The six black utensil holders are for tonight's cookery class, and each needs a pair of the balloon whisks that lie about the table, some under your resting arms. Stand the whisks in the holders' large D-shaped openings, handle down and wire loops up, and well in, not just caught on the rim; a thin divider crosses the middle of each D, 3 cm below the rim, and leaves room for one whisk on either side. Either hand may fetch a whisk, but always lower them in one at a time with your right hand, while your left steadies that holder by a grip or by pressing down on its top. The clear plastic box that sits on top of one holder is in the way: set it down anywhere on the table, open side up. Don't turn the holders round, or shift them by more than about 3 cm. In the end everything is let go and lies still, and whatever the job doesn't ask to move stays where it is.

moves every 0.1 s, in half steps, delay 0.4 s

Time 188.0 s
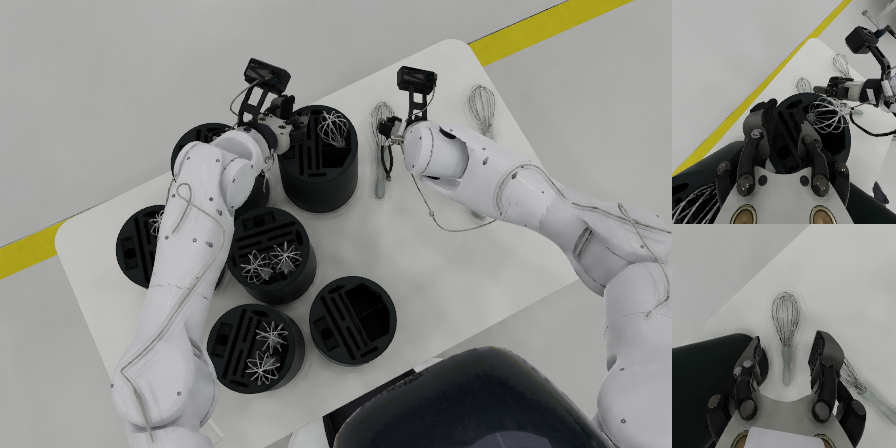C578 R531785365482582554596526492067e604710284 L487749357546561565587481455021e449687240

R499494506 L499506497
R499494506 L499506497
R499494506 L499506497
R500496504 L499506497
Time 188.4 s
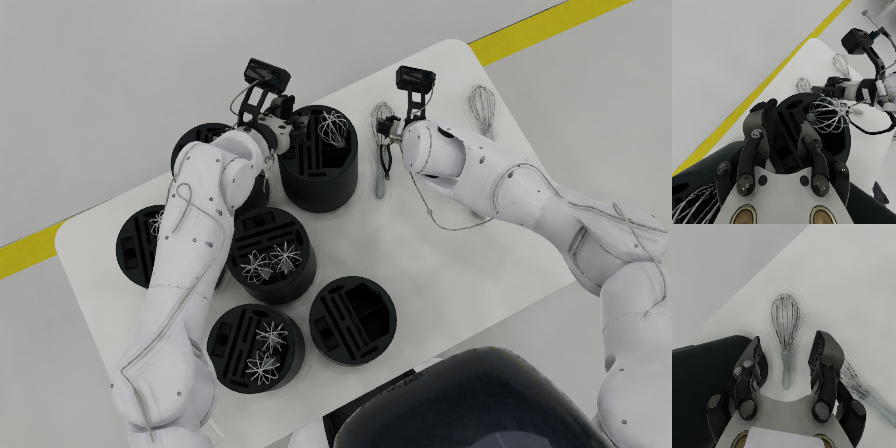C578 R531786366482582554596526492067e602710284 L487749357546561565587481455021e449687240

R500496504 L499506497
R500496504 L499506497
R500496504 L499506497
R500496504 L499506497
R500496504 L499506497
R500496504 L499506497
R501496503 L499506497
L499506497
L499506497
L499506497
L499506497
R498520514 L499506497
R491540529 L499506497
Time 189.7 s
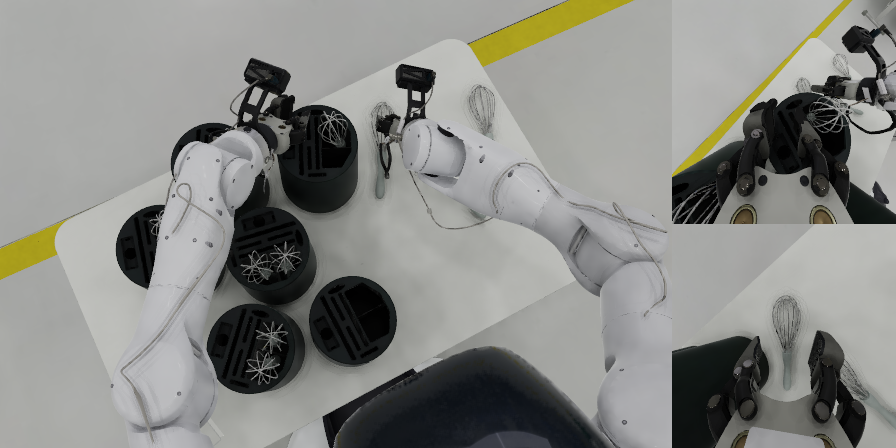C578 R531786366482582554596526492067e601710284 L487749357546561565587481455021e449687240

R487548529 L499506497
R485540524 L499506497
R489532519 L499506497
R491526515 L501506498
R492522512 L499506497
R491518509 L499506497
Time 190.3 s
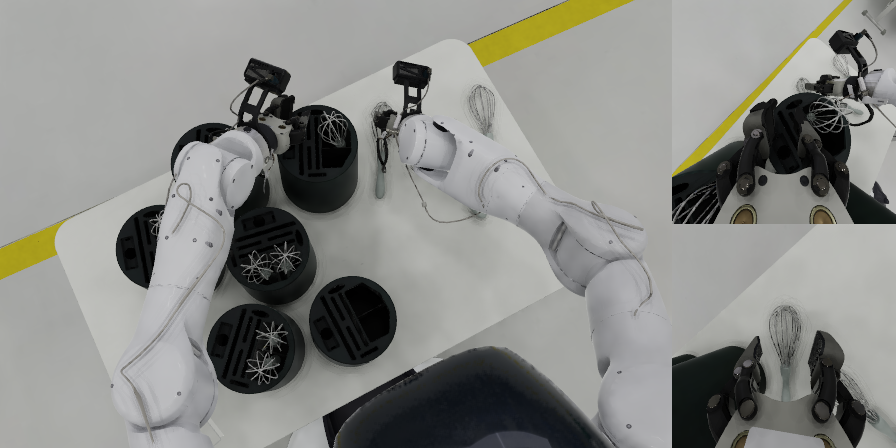C578 R529793372482582554596527492067e593711285 L487749357546561565587481455021e449687240

R492514507 L500506496
R493512506 L500506496
R495512506 L499506497
R495512506 L499506497
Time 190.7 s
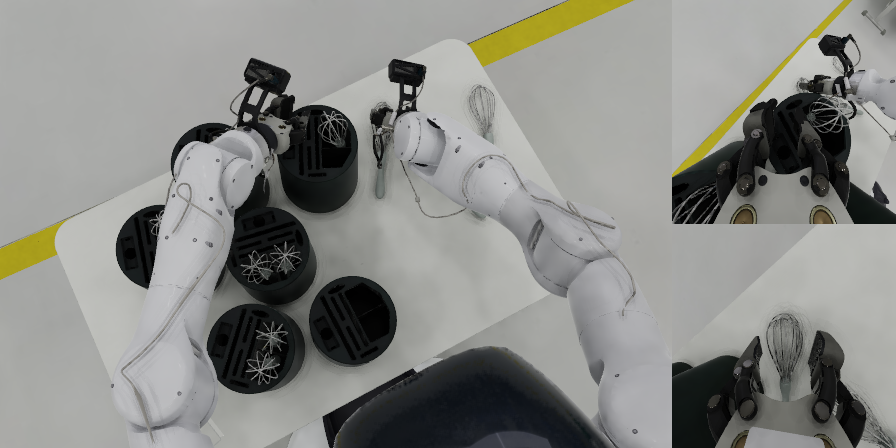C578 R528798375482582554596526492067e586711285 L487749357546561565587481455021e449687240

R495512506 L499506497
R495506502 L499506497
R496502498 L499506497
L499506497
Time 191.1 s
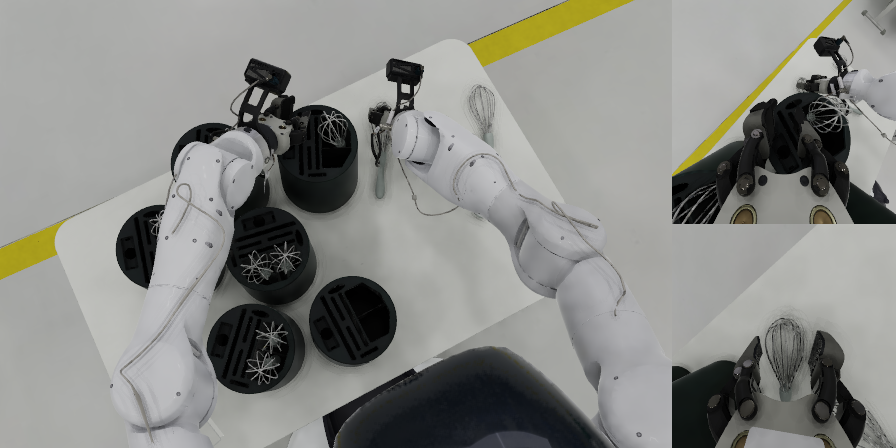C578 R527800377482582554596526492067e581711285 L487749357546561565587481455021e449687239

L499506497
L499506497
L499506497
L499506497
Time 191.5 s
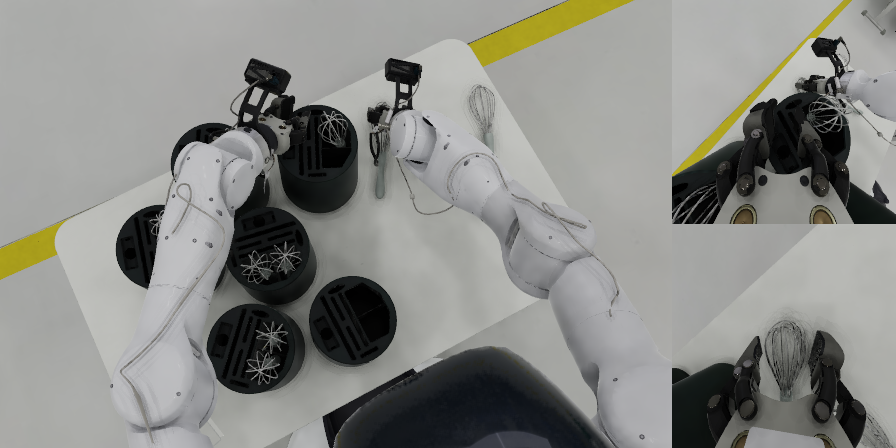C578 R527801377482582554596526492067e578711285 L487749357546561565587481455021e449687239

L499506497
R500500500500502500460 L499506497
R500500500500502500460 L499506497
R500500500500500500460 L499506497
R500500500500500500460 L499506497
R500500500500500500460 L499506497
R500500500500500500460 L499506497
R502480496 L499506497
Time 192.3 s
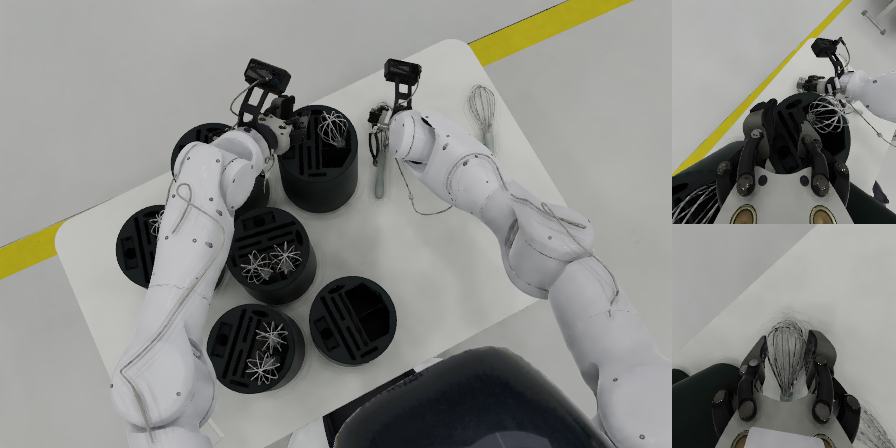C578 R527801377482582554596526492050e578711285 L487749357546561565587481455021e449687239

R504458491 L499506497
R508430488503498503490 L499506497
R509416485505496504490 L499506497
R504398478515490507490 L499506497
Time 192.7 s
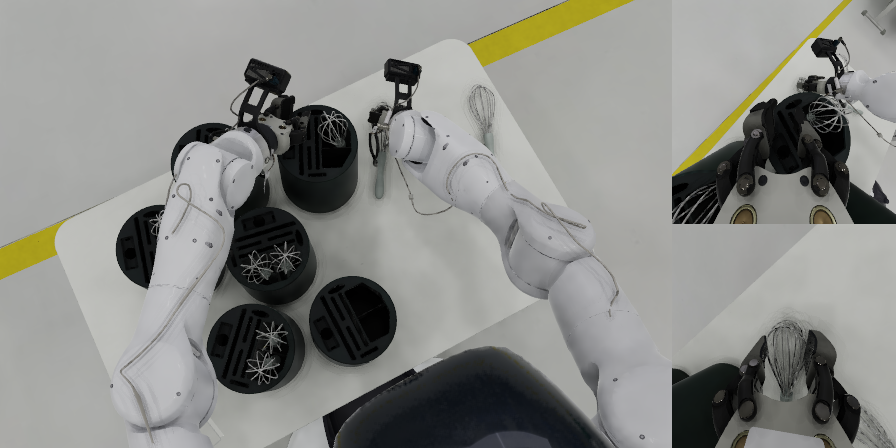C578 R526800376483582554596526492050e581711285 L487749357546561565587481455021e449687239

R497388468522486510490 L499506497
R493392462526482510490 L499506497
R493396462530482512490 L499506497
R491402463533482511490 L499506497
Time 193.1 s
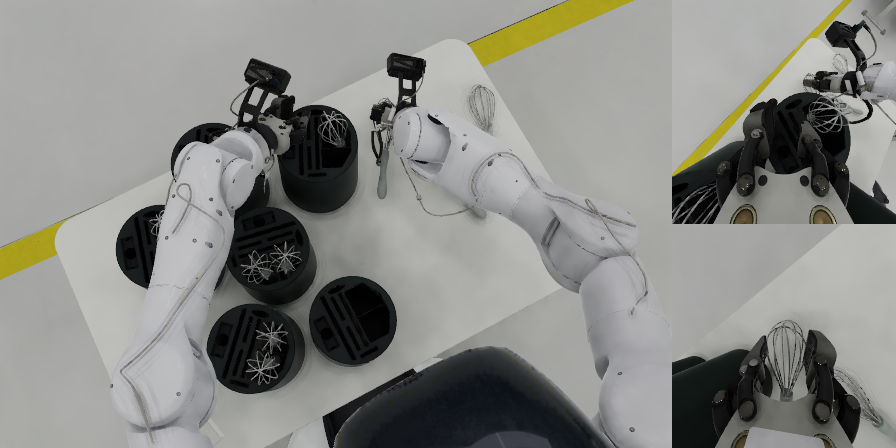C578 R526783373479579557596528496050e597709286 L487749357546561565587481455021e449687239

R491408463533482511490 L499506497
R487414461533482511490 L499506497
R486416463535482510490 L499506497
R485420462535484510490 L499506497
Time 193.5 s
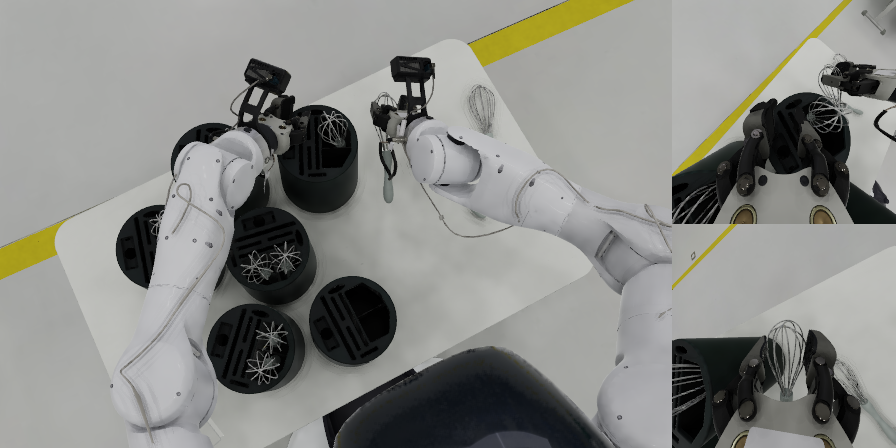C578 R523761365465563569593535515050e614706282 L487749357546561565587481455021e449687239

R485422462533486509490 L499506497
R483424461533486509490 L499506497
R481422460535486510490 L499506497
R481426460536486508490 L499506497
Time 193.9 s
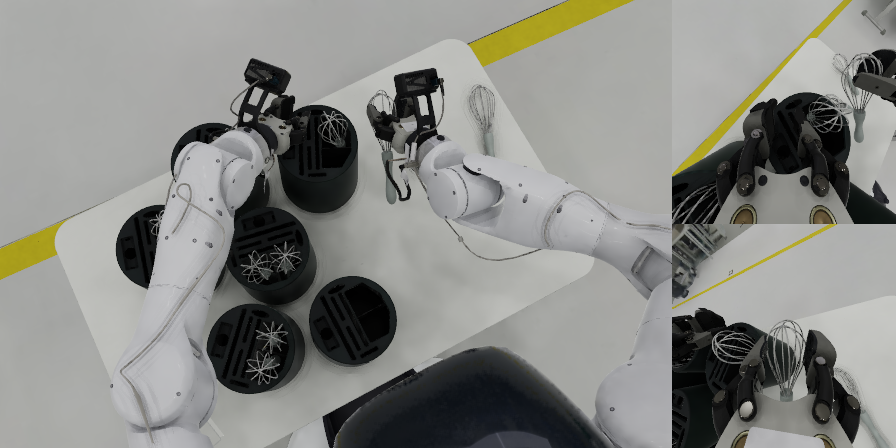C578 R520742357452541578587535536050e623704279 L487749357546561565587481455021e449687239

R480428462536488508490 L499506497
R477430465536490508490e503510488 L499506497
R475432464535490510490e498514490 L499506497
R472434465534492511490 L499506497
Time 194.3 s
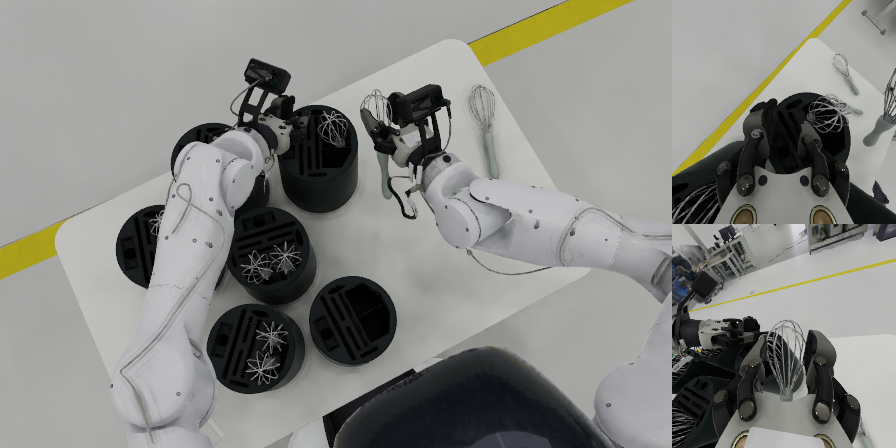C578 R515726349442516580580528553050e627703276 L487749357546561565587481455021e449687239

R471436467535494510490 L499506497
R466444469535494510490 L499506497
R465448475537496511490 L499506497
R463460481533496511490 L499506497
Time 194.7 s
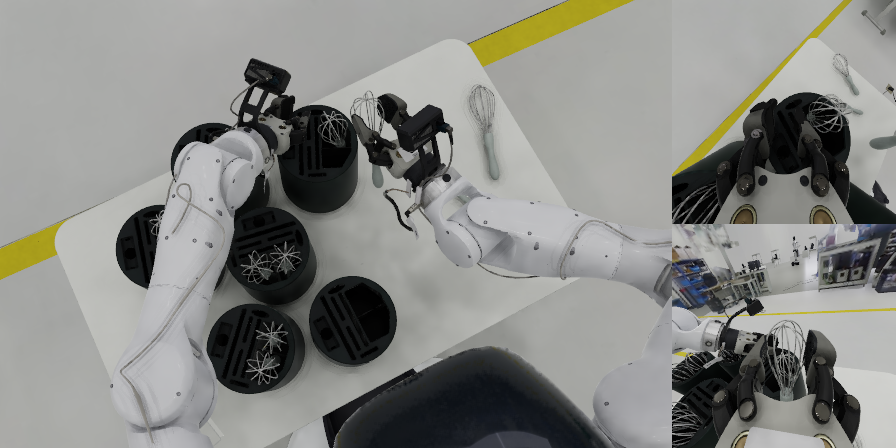C578 R511711342437490577575517564050e627704275 L487749357546561565587481455021e449687239

R463466485530498512490 L499506497
R467474489526498510490 L499506497
R469478490523498508490 L499506497
R483488494511500505490 L499506497
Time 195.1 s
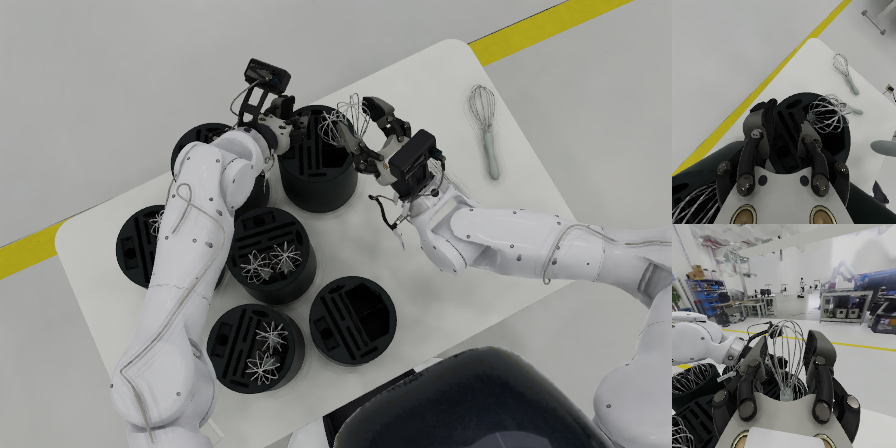C578 R504700336436466569572505569050e622708277 L487749357546561565587481455021e449687239

R494496499 L499506497
L499506497
L499506497
L499506497
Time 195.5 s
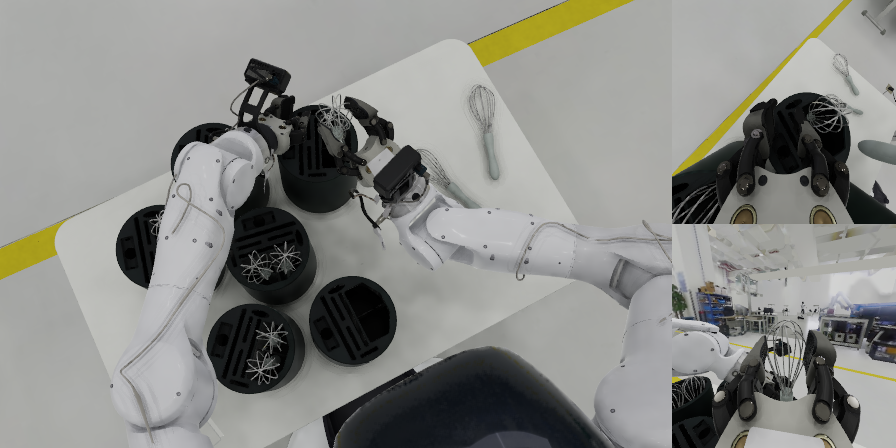C578 R499695333438453562571498570050e615711278 L487749357546561565587481455021e449687239

L499506497
L499506497
L499506497
R500516500504500502490 L499506497
R500530500505500504490 L499506497
R499554502 L499506497
R497564501 L499506497
R499574502 L499506497
R499576502497498497490 L499506497
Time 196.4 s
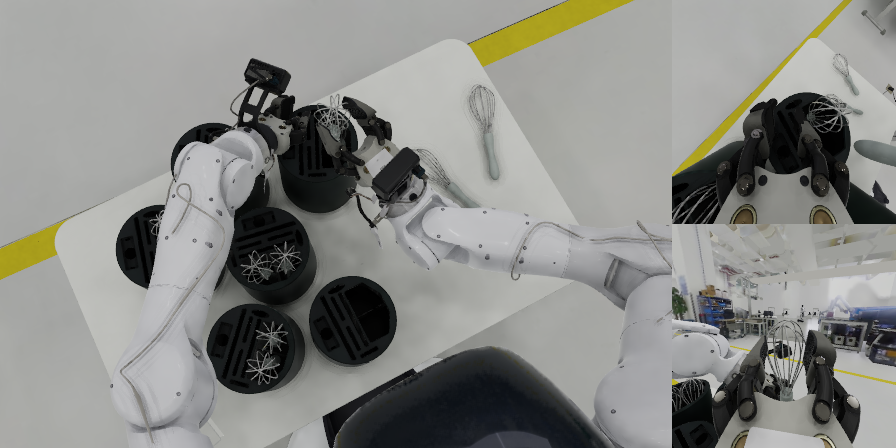C578 R499697334439450562572498570050e614713277 L487749357546561565587481455021e449687239

R499562502 L499506497
R497552503490500489490 L499506497
R497550503481500480490 L499506497
R499550502477500478490 L499506497
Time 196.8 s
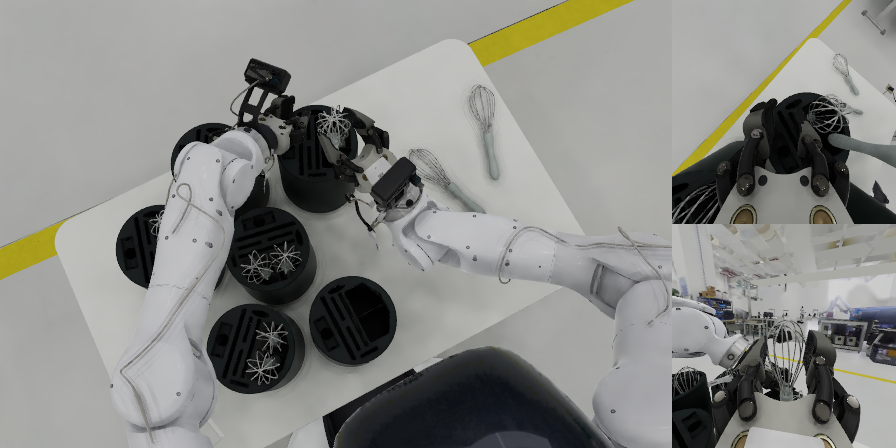C578 R499711334439450561571499570050e611716275 L487749357546561565587481455021e449687239

R501546503479500479490 L499506497
R501546503480500477490 L499506497
R503552503478500477490 L499506497
R503550503479500479490 L499506497
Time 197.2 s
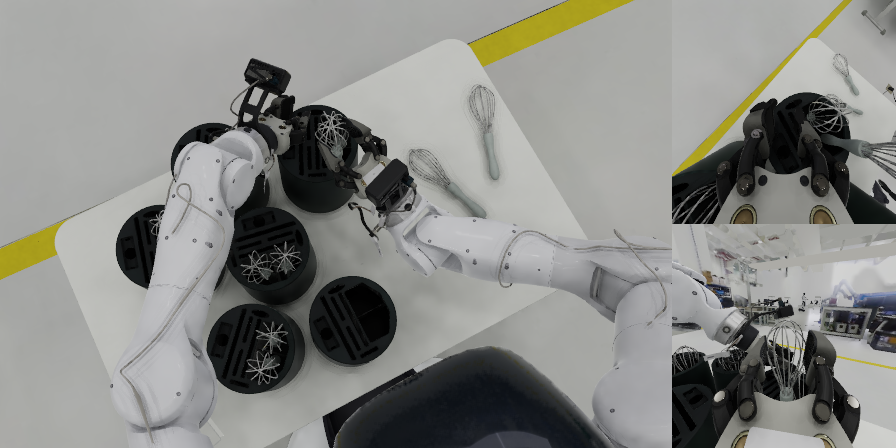C578 R499721335434465566571499570050e612716275 L487749357546561565587481455021e449687239

R501544503481500480490 L499506497
R502528501489500486490 L499506497
R500520500492500490490e505500498 L499506497
R502526501490500489490e503500497 L499506497
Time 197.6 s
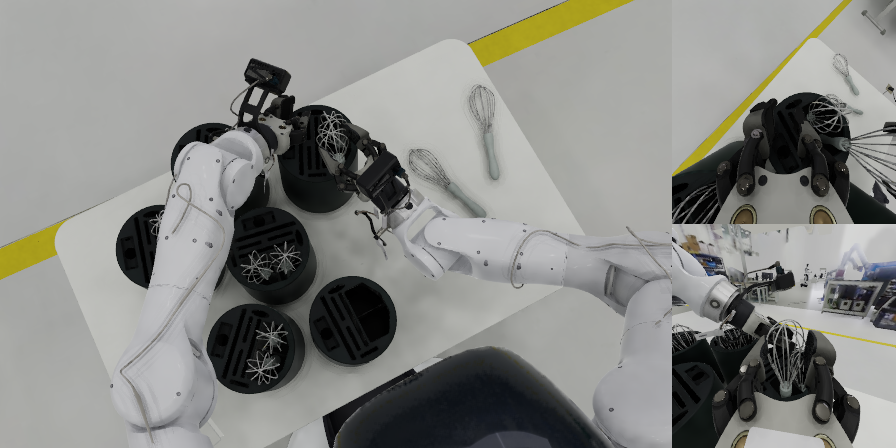C578 R498731337430486570571499570049e616713276 L487749357546561565587481455021e449687239

R502522501491500491490 L499506497
R500520500492500494490 L499506497
R500518500492500494490 L499506497
R501520498493500492490 L499506497
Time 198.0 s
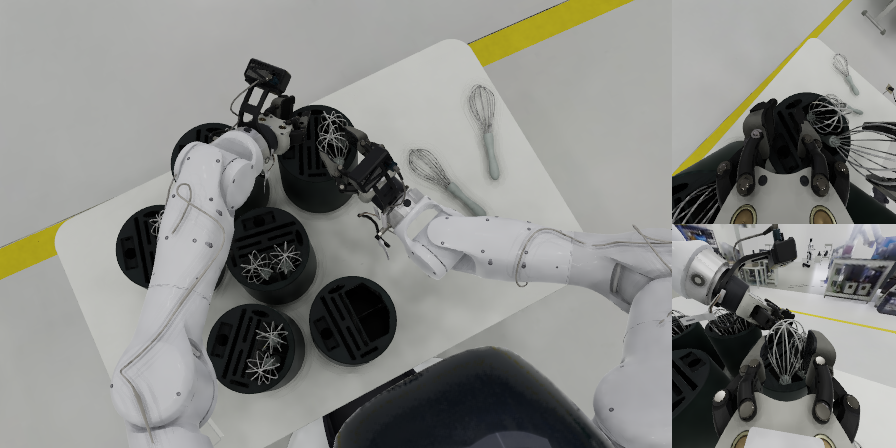C578 R498736337430499571571498570049e617712276 L487749357546561565587481455021e449687239

R501512498496500494490 L499506497
R501512498495500496490 L499506497
R501516498494500493490 L499506497
R501514498494500493490 L499506497
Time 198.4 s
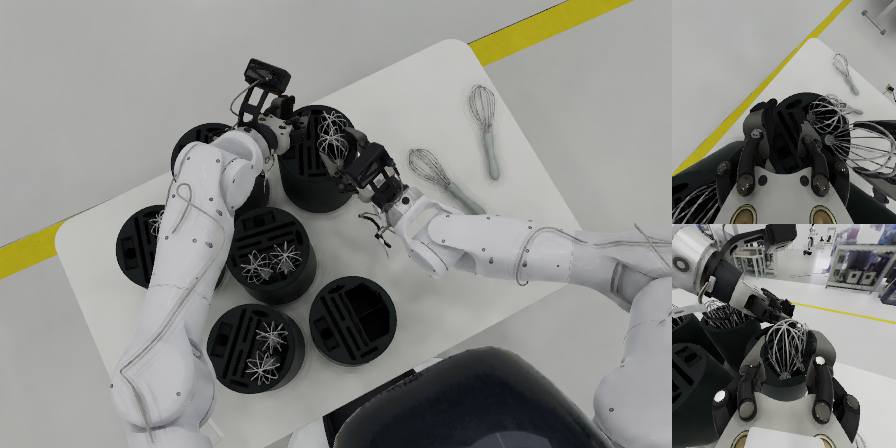C578 R498739338430505571571499570049e617712277 L487749357546561565587481455021e449687239

R503508499 L499506497
R503506499 L499506497
R501506498 L499506497
R501504498 L499506497
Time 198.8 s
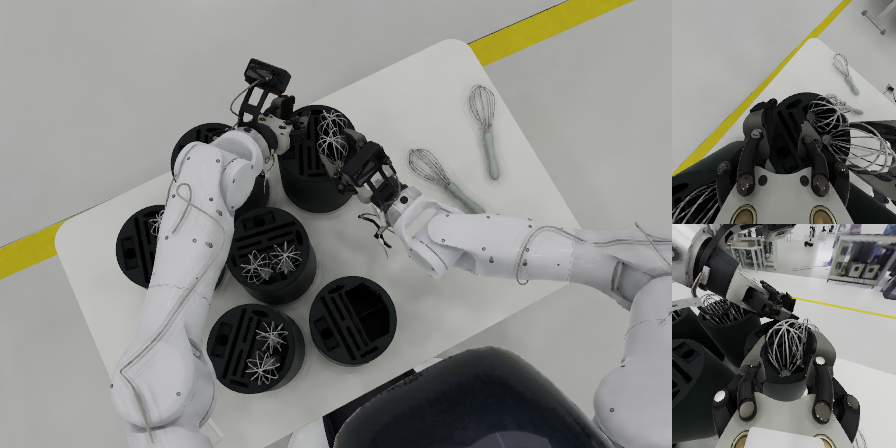C578 R498741338430510571571498570049e617711277 L487749357546561565587481455021e449687239

R501504498 L499506497
R500504500 L499506497
L499506497
L499506497
L499506497
L499506497
R501502498500498500520 L499506497
R501502498500500500520 L499506497
R502500501500500500517 L499506497
R500500500500500500505 L499506497
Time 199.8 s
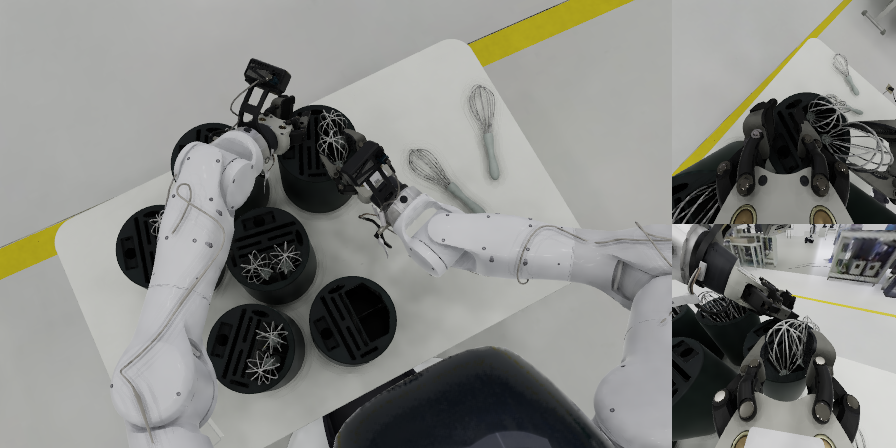C578 R498741338430511571571498570049e617711277 L487749357546561565587481455021e449687239

L499506497
L499506497
L499506497
R508494493 L499506497
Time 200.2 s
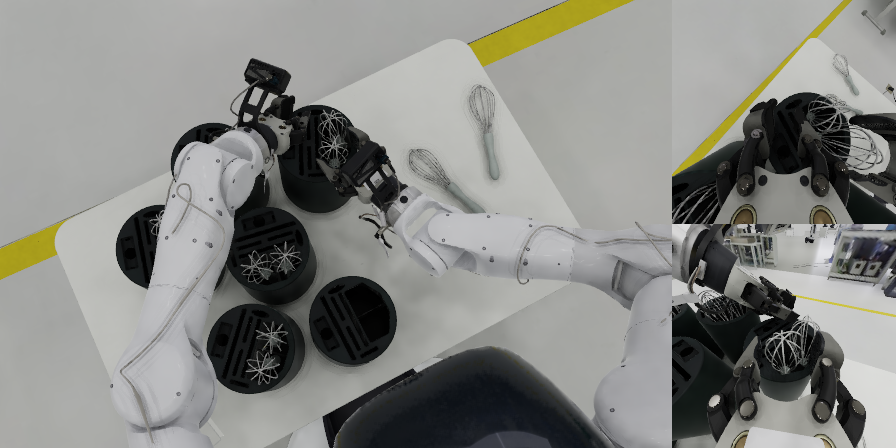C578 R498742338430511570571498571067e617711277 L487749357546561565587481455021e449687239

R514486484 L499506497
R530482474 L497486497
R542478471 L494464493
R558486480493504497500 L493446477
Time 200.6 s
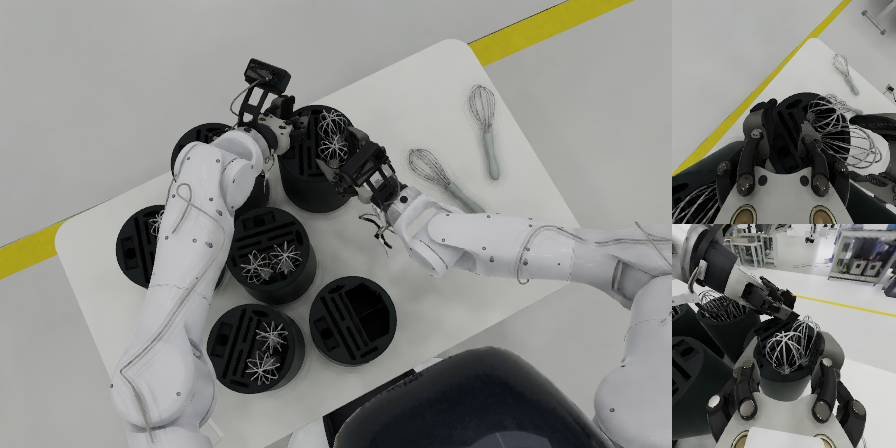C578 R498741337430511570571498571067e618710277 L487749357546561565587481455021e448687239

R567494489489508495500 L496438461503502497500
R555496495491506496500 L500452462502506496500
R552504502489506495500 L500460456502506496500
R556508508487508494500 L504462444503506497500
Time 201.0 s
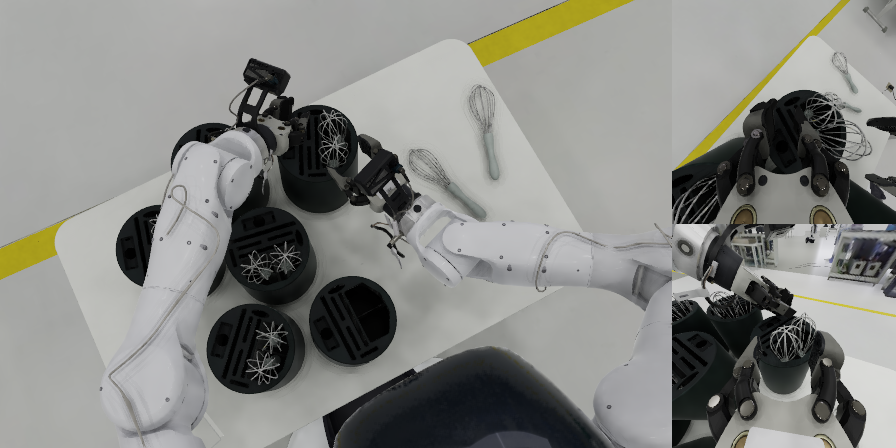C578 R505738332431513571571500570067e625707275 L486744354545562564588481456021e443686237

R561512511486510491500 L504464434503508497500
R543508507492506494500 L505476456
R541508512491506496500 L506482454502504496500
R548516516487508494500 L513484440502506496500
